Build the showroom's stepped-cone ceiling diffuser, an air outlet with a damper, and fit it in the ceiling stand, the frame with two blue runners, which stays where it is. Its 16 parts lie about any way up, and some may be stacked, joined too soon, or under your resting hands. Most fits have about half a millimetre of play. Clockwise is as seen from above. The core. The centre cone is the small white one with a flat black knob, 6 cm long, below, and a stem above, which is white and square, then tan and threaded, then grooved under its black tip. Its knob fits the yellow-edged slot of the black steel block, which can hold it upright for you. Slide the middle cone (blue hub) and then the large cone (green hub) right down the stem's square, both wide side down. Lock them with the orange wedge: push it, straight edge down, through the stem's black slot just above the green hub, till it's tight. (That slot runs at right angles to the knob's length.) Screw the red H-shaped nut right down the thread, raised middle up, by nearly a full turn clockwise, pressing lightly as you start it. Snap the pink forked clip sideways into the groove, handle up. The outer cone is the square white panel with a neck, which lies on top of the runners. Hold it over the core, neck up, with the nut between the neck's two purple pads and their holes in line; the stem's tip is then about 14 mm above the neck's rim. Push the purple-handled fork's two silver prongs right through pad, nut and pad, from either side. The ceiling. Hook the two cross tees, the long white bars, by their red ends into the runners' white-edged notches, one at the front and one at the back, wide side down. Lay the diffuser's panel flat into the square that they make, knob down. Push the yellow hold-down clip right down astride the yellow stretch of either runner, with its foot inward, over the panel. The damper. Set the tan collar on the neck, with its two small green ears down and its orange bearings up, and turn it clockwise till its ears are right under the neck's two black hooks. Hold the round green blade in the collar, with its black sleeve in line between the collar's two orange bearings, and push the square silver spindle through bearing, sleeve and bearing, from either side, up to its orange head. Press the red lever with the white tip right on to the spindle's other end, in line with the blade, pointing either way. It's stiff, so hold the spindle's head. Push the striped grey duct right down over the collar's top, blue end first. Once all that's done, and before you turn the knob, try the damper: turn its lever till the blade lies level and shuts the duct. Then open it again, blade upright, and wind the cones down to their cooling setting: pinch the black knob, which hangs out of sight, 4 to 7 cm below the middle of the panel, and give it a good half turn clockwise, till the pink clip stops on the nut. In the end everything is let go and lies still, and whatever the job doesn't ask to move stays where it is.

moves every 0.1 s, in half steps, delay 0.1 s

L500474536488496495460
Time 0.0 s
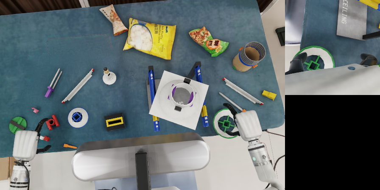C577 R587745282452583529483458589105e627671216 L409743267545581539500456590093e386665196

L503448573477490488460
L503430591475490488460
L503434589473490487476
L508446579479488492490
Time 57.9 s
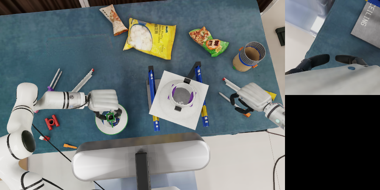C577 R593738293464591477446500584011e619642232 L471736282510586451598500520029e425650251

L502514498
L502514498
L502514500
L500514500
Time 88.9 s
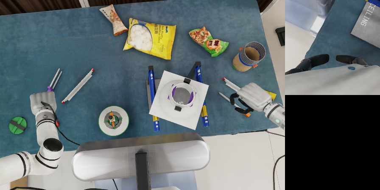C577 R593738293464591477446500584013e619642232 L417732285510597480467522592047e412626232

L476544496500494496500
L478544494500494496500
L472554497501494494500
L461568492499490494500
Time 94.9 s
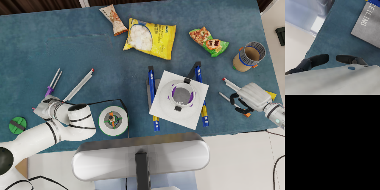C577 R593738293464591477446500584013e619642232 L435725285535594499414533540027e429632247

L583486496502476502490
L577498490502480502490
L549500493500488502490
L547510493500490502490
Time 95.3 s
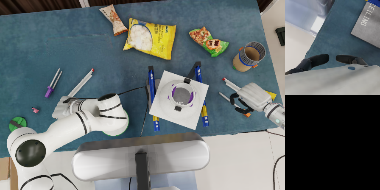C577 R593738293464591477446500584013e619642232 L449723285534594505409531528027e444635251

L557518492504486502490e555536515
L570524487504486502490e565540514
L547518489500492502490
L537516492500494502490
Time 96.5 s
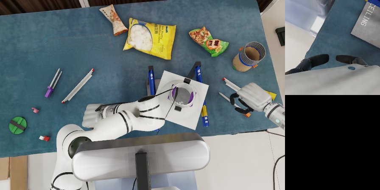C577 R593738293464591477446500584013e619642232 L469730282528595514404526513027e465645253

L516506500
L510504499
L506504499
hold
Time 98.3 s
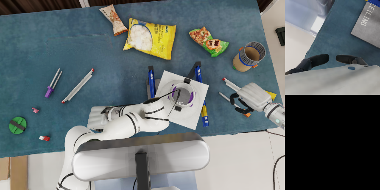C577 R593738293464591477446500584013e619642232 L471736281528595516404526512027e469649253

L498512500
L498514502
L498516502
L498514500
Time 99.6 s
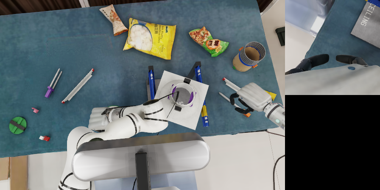C577 R593738293464591477446500584013e619642232 L471741281528595514405526516027e469651253

L500498502500540498490
L500500502500538498490
L500500502500538498490
L500500502500538500490
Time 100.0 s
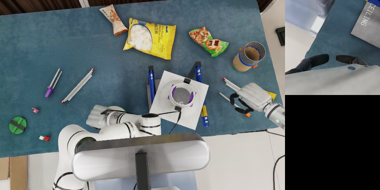C577 R593738293464591477446500584013e619642232 L471741281531595506413526542027e465646253

L500500502500538500490
L500500502500540500490
L498500502500540498490e466488503
L500500500500540498490e464490502
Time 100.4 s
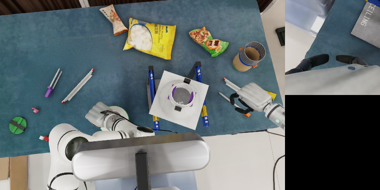C577 R593738293464591477446500584013e619642232 L471741282532595497428526565027e460642253

L500500500500538500490
L500500500500538500490
L500500502500540500490
L500500502500540500490
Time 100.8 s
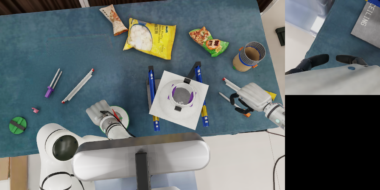C577 R593738293464591477446500584013e619642232 L471742282529595488449526582027e454640254

L500500500500538498490
L498500500498538498490
L498500500498540500490
L500500502500538500490
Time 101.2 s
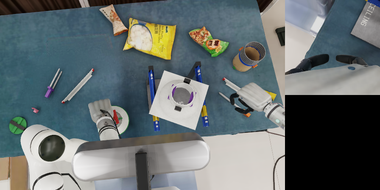C577 R593738293464591477446500584013e619642232 L471742282525595480475526593027e446637253

L500500500500538500490
L498500500500538500490
L498500500500540498490e443496488
L498500502500540498490e439496486
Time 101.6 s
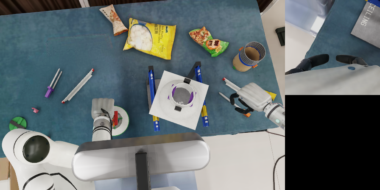C577 R593738293464591477446500584013e619642232 L471742282518595474503526596027e437636251

L498500502500538498490
L498500500500538500490
L498500500500520500490
hold
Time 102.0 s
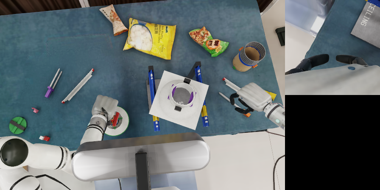C577 R593738293464591477446500584013e619642232 L471742282512595470525526593027e428635248

hold
hold
L500498500500516500490
L500498500500532502490
L498500502500536502490
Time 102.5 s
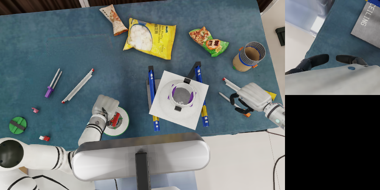C577 R593738293464591477446500584013e619642232 L471742282508595469535527590027e425634246

L498500504502536500490
L496500504502538500490
L496500502500538500490
L498498502500536500490
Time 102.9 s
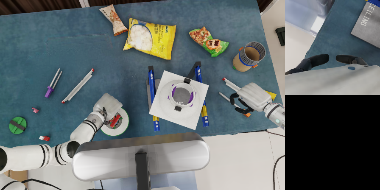C577 R593738293464591477446500584013e619642232 L471743282499595468558526577027e417635242

L498500502500536500490
L500500504500538500490
L498500504500538500490
L498500502500538500490
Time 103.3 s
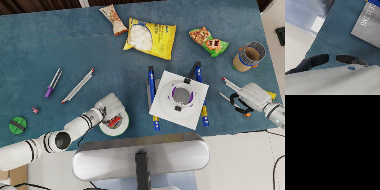C577 R593738293464591477446500584013e619642232 L471743282489595470579527555027e409639238

L500500500500538498490
L502502500500536498490
L502502500500536500490
L502502500498536500490
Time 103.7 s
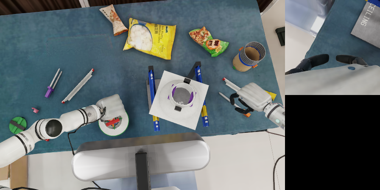C577 R593738293464591477446500584013e619642232 L470743282482595474590527535027e405646237

L504500500498538498490
L504500500500538498490
L504500498500536498490
L504500498498536500490
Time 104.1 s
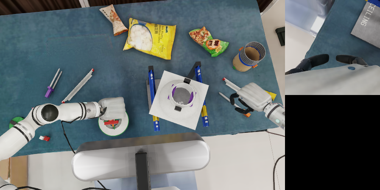C577 R593738293464591477446500584013e619642232 L470743282476595480596526510027e405653239

L504500500498538500490e524536524
L506500499500538500490e529536527
L506502499500538498490
L506502499498538500490
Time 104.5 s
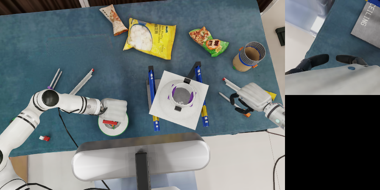C577 R593738293464591477446500584013e619642232 L470743283471595487595526483027e411659244

L506500499498538500490
L506500499500540500490
L506500497500538500490
L506500497498522500490
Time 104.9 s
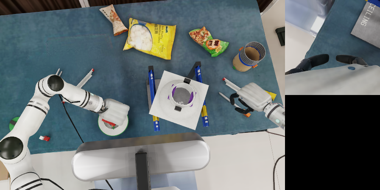C577 R593738293464591477446500584013e619642232 L470744283469595496587527458027e420663250

L506500499498506500490
L504500500
hold
hold
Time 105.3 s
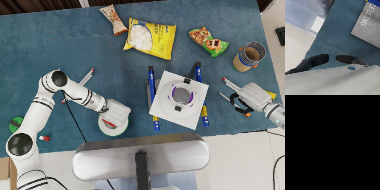C577 R593738293464591477446500584013e619642232 L471744282468595495586526456027e424664251

hold
hold
L502498502500500500514
L502498502500500500506
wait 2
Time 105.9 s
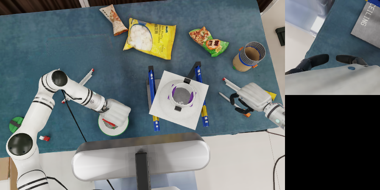C577 R593738293464591477446500584014e619642232 L471743283468595495586527456027e424664252

hold
hold
L500498500500500500518
L500498500500500500518
L500498500500500500510
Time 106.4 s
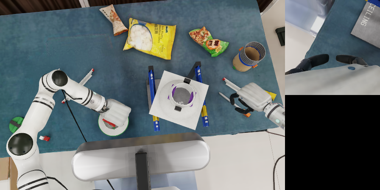C577 R593738293464591477446500584014e619642232 L471743282469595495586526456037e423663251

hold
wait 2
L500462502502496500500
L498424502502490498500
L483398510506480497500
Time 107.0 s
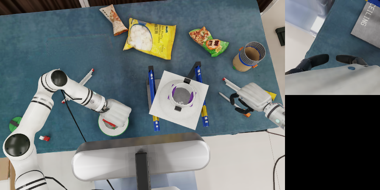C577 R593738293464591477446500584014e619642232 L472736282469595494587526458037e420658249

L469392509506474499500
L459402510506468499487
L455416512506462499487
L451444511508460499500
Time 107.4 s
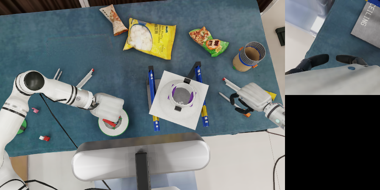C577 R593738293464591477446500584014e619642232 L465716283472595489594525479031e409645240

L453460511508460499500
L451478507506460499500
L453486509506460499500
L451494505506460499500
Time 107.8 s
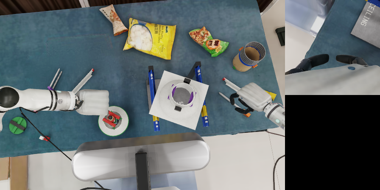C577 R593738293464591477446500584014e619642232 L457711284477596486597524507031e401637228

L453498507506460499500
L451500507504460498500
L453500507506460499500
L453500505506460499500
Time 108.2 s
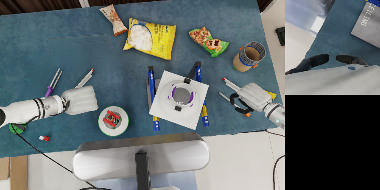C577 R593738293464591477446500584014e619642232 L448710285483597484591522534030e396633216

L453500505506460499500
L451500507506460499500
L451500505504460498500
L453500505504458498500
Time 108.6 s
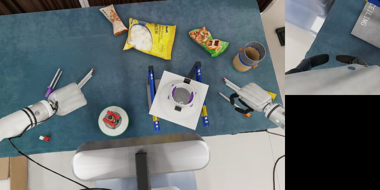C577 R593738293464591477446500584014e619642232 L438710286490598483576519562030e395627206

L453500505506460499500
L451500505506460501500
L451500505504460498500
L451500505504460498500
